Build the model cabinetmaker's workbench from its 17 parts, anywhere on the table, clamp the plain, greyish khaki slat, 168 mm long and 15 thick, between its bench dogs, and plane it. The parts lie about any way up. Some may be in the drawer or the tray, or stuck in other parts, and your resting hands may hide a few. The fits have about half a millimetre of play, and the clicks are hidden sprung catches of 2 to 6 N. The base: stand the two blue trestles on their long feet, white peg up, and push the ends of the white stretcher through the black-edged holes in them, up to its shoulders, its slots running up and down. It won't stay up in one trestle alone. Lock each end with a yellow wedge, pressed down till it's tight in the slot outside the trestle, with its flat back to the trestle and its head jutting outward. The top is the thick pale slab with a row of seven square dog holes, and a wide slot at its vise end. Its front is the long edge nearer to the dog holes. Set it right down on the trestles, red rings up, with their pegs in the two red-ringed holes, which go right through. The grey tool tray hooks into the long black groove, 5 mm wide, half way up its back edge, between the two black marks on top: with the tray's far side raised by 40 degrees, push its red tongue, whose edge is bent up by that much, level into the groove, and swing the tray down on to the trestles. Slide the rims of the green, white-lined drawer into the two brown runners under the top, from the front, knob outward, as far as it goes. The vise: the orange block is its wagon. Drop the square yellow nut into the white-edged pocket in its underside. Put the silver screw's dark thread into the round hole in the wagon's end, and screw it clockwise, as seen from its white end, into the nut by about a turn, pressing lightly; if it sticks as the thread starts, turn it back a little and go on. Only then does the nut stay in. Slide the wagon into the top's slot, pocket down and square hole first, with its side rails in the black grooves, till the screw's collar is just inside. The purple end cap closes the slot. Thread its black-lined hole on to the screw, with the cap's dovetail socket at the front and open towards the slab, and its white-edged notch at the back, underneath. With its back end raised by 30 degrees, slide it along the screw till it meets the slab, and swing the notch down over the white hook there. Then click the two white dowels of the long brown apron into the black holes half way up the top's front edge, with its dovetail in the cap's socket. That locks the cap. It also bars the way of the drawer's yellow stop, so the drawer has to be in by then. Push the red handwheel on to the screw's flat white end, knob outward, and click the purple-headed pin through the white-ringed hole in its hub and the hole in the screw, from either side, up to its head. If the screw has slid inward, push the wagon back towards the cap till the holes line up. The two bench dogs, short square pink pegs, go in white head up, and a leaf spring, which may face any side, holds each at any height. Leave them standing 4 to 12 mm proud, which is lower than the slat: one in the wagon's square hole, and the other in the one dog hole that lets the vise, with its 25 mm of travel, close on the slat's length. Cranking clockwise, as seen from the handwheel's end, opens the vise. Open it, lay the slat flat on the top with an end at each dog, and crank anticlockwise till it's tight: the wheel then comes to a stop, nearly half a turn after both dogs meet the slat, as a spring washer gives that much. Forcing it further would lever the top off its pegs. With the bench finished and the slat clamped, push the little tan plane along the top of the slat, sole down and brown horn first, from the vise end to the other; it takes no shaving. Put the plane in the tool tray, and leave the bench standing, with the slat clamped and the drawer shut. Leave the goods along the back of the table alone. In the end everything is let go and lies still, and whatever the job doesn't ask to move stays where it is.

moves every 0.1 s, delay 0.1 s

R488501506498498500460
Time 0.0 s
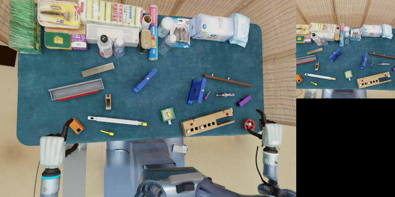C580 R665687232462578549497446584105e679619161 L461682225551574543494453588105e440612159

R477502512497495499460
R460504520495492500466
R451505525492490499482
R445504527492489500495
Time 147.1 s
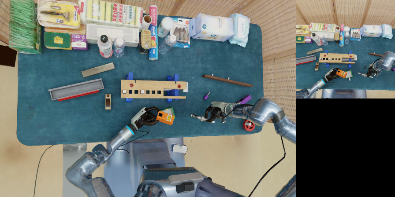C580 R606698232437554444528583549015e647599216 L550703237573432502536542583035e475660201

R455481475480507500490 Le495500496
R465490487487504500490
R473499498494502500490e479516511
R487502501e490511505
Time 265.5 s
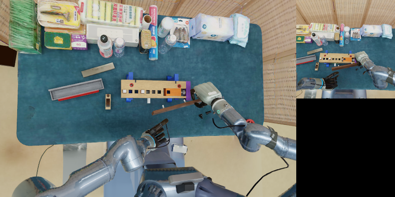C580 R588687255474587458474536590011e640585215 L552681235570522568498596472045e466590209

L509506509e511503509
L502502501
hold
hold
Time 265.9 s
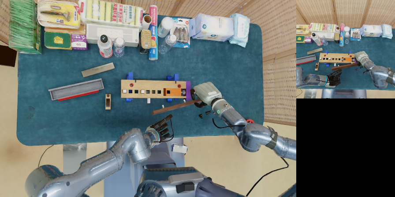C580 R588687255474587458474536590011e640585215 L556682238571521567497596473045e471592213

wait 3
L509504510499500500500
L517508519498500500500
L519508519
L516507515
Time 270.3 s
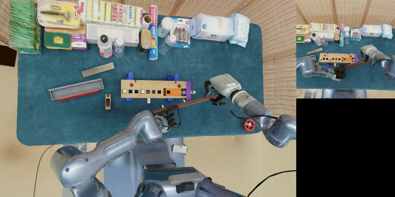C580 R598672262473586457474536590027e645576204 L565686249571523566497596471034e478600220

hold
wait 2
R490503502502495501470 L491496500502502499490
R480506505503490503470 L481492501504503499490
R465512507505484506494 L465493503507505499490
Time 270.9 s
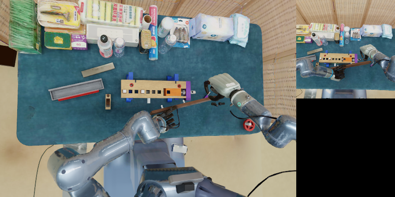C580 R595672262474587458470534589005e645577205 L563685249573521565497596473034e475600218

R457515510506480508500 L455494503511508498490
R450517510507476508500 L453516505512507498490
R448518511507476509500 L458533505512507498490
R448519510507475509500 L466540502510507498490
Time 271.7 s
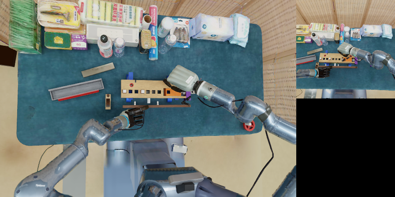C580 R556684272479590461417504555000e637598221 L535702250587502550497600501034e453616203

R452520509507477508500 L498503501
R463524506505482506500
R473527504504487504500
R487528500502493502500
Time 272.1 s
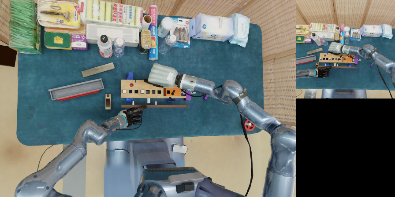C580 R539692276480591463405490529000e622611227 L534704250587501550497600502034e452618202

R495526498
R500519498
R500511499
R500505499
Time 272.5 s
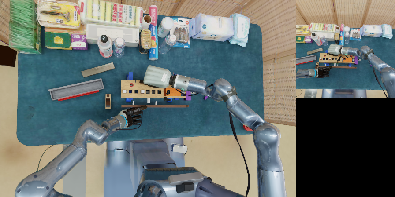C580 R536700276480591464404489525000e617621228 L534704250587501550497600502034e452618202

R501503499
R501502499
R500502499
R500502499
R500502499
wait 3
R501502499
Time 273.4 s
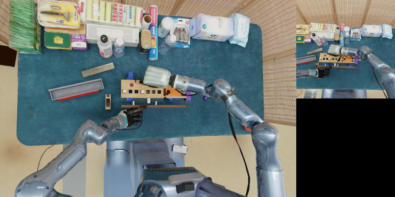C580 R537701275480591463404489525000e617622228 L534704250587501550498600502034e452618202

R502503499
R502504499
R502504499
R503505499
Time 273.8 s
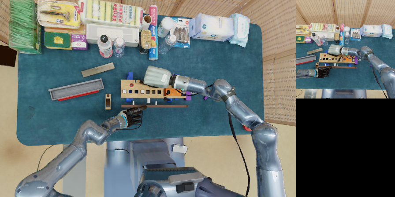C580 R537701275480591464404488525000e617622228 L534704250587501550498600502034e452618202

R503506499
R504507499
R505508499
R505509499
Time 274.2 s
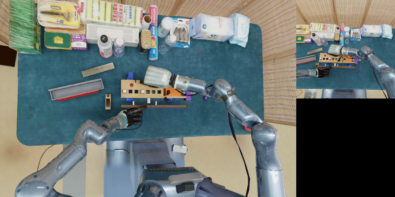C580 R537701275478591463404487525000e617623228 L534704250587501550498600502034e452618202

R505509499e499497500
R505509498e498496500
R506510498500500497500
R506510498500500497500
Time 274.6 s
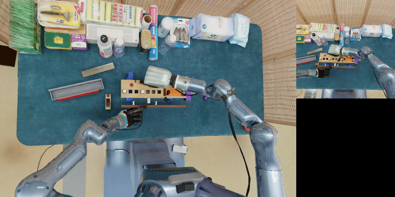C580 R537701275477590463404486525000e617623228 L534704250587501550498600502034e452618202

R506510498500500496500
R506510498500500496500
R506510498500500497500
R506511498
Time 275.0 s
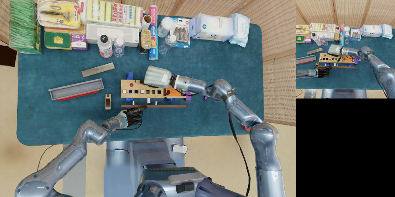C580 R537701275478590463404487525000e617622228 L534704250587501550498600502034e452618202

R507511498500500497500
R507511498500500497500
R506511498500500497500
R506511498499500497500 L500500506499500499490
R507511498499500497500 L500500513
R507512498500500496500 L499500510
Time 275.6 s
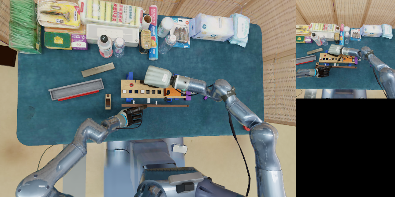C580 R537701275477590463404486525000e617623228 L534704253587500550499600502034e452619202

R507512498501500496500
R507512498500500496500
R507512498500500496500
R507512498500500496500
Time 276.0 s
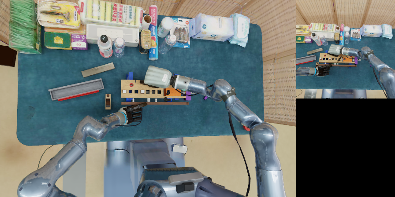C580 R537701275477590463404486526000e617623228 L534704253587500550499600502034e453620203

R507512498500500496500
R507512498500500496500
R507512498500500496500
R507512498500500496500
R507512498500500496500 L500500501499500501490
R507512498500500496500
R507512498500500496500
R507512498500500496500
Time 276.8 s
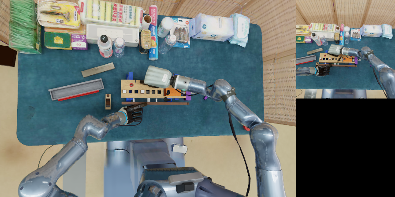C580 R537701275477590463404486525000e617623228 L534704253587501550498600501034e453619203

R507512498500500496500
R507512498500500496500
R507512498500500496500
R507512498500500496500
R507512498500500496500
R507512498500500496500
R507512498500500496500
R507512498500500496500 L499500500
R507512498500500496500
R507512498500500496500
R507512498500500496500
R507512498500500496500
R507512498500500496500
R507512498500500496500
R507512498500500496500
R507512498500500496500
R507512498500500496500 L500500503
R507512498500500496500 L500500505
R507512498500500496500 L501500506
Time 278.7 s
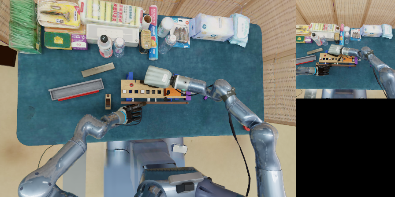C580 R537701275477590463404486525000e617623228 L533704254587502550497600500034e453619204

R507512498500500496500 L502499507
R507512498500500496500 L502499505
R507512498500500496500 L501499503
R507512498500500496500 L501499503
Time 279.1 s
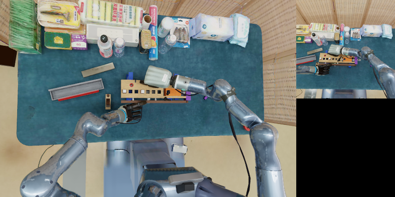C580 R537701275477590463404486525000e617623228 L534704255587502550497600500034e454620204

R507512498500500496500 L501499503
R507511498500500496500 L500500500
R507511498500500496500
R507512498500500496500
R507511498500500497500
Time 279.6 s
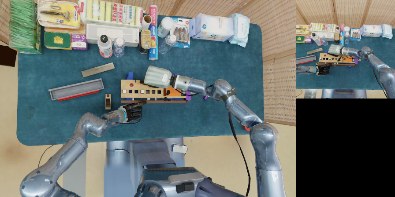C580 R537701275477590463404486526000e617623228 L534704255587502550498600500034e454620204

R507511498500500497500
R507512498500500496500 L500499504
R507512498500500496500 L500498507
R507512498500500496500 L500497510501499500490
R507512498500500496500 L500497511502498499490
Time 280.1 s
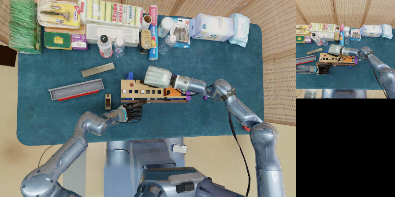C580 R537701275477590463404486526000e617623228 L534704256587502550498600500034e454621204

R507512498500500496500 L500496513502498499490
R507512498500500496500 L499495514502498499490
R507512498500499496500 L500495512
R507512498500499496500 L500496512
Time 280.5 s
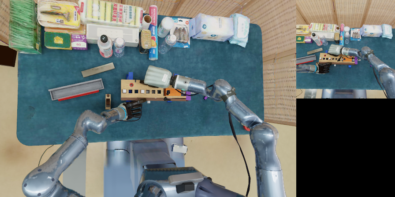C580 R537701276477590463404486526000e617623228 L533704258586502550498600501034e454621205

R507512497500499496500 L500496510
R507512496500500497500 L500495509
R507512496500500497500 L500498503500499500490
R507512496499500496500 L501500498499500500490
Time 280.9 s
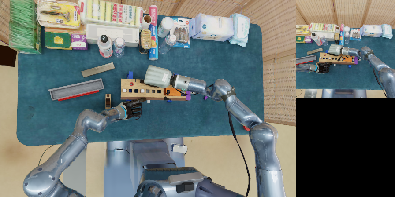C580 R537701276477590464404486526000e617623228 L533704259586502550498600500034e455621205

R507512496499499496500
R507512496500499496500
R507512496500499496500
R507512496500499496500
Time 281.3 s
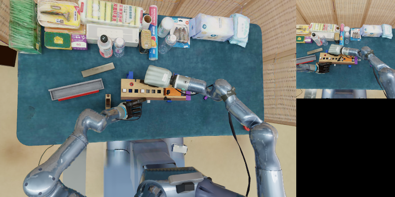C580 R537701276477590464404486526000e617623228 L533704259586502551498600500034e455621205

R507512496500499496500
R507512496500499496500
R507512496500499496500
R507513496500499496500
R507513496500499496500 L500500500500500500528
R507513496500499497500 L500500500500500500528
R507513496500499497500 L500500501500500500522
R507513496499500496500 L500501500500500501506
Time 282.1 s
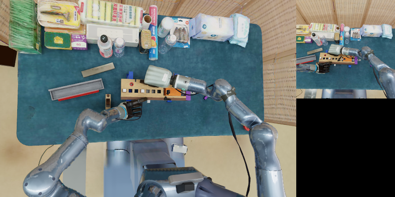C580 R537701276477590464404486525000e617623228 L534704259586502551498600500046e455621205

R507513496499500496500
R507512496500500496500
R507512496500499496500
R507512496499499496500
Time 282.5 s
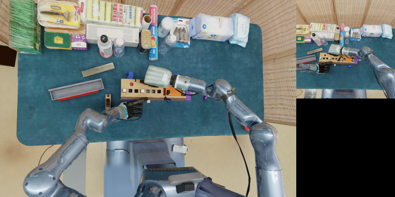C580 R537701276477590464404486526000e617623228 L534704259586502551498600500048e455621206

R507513496500499496500
R507513496500499496500
R507512496500500496500
R507513496500500496500
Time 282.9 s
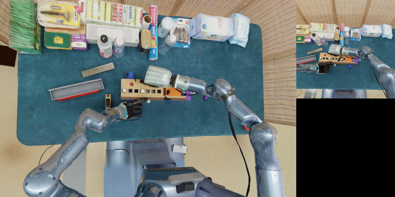C580 R537701276477590464404486525000e617623228 L534704259586502551497600500048e455621206

R507512496499500496500
R507512496499499497500
R507512496500499496500
R507513496500499496500
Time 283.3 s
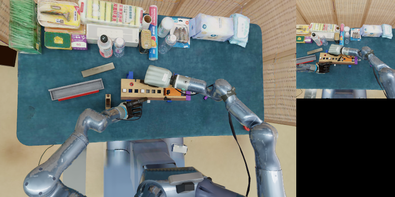C580 R537701276477590464404486526000e617623228 L534704259586502551497600500048e455621205

R507513496500500496500
R507512496500500496500 L490500495
R507512496499500496500 L481499490
R507512496499499497500 L478484488496496496500
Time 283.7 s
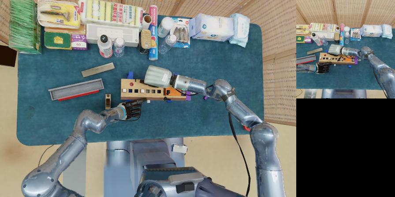C580 R537701276477590464404486526000e617623228 L530704257586503550497600500048e453620202

R507512496500499497500 L481468489492493493500
R507513496500499496500 L487461495488488488500
R507512496499500496500 L493461499484485484500
R507512496500499496500 L495472501482483482500
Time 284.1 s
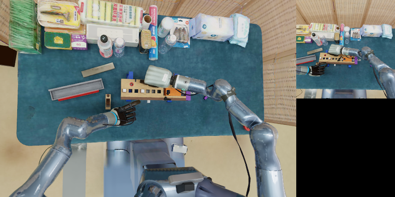C580 R537701276477590464404486526000e617623228 L524692255579499561510599488048e448617195

R507513496500499496500 L494482503482482482500
R507513496500499496500 L493490502481482481500
R507513496500499496500 L493492503481482481500
R507513496500499496500 L492495503481482481500
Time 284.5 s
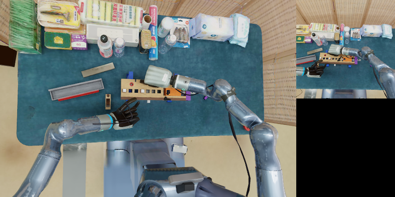C580 R537701276477590464404486526000e617623228 L521685256560499580541586470048e445620189

R507513496500499496500 L493495503482482481500
R507513496500500496500 L492497503482481481500
R507513496499500496500 L492497504482481481500
R507513496499500496500 L491498505482482481500e498511487
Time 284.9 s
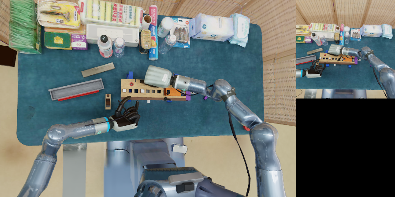C580 R537701276477590464405486526000e617623228 L517684257534512593573559466048e443628182

R507513496500499496500 L492498505483482481500
R507513496500499496500 L491499504482481481500
R507513496500499496500 L491500504482481482500
R507513496500499496500 L491500505482482482500
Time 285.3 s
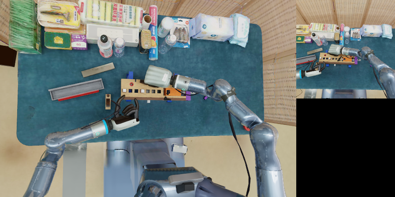C580 R537701276477590463405486526000e617623228 L514684259517527595591532475048e443632177

R507513496500499496500 L491500505483482482500
R507513496500499496500 L492502504486484484500
R507513496500499496500 L493504504488486487500
R507513496500499496500 L496511508493492493500
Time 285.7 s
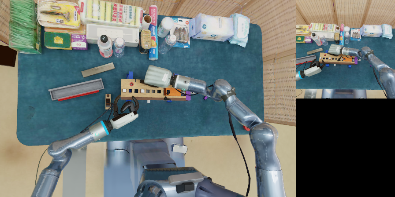C580 R537701276477590464404486526000e617623228 L511685260503546589600505493048e443636171

R507513496500499496500 L499518512498497497500
R507513496500499496500 L501512507
R507513496500499496500 L503502501
R507513496500499496500 L502498500
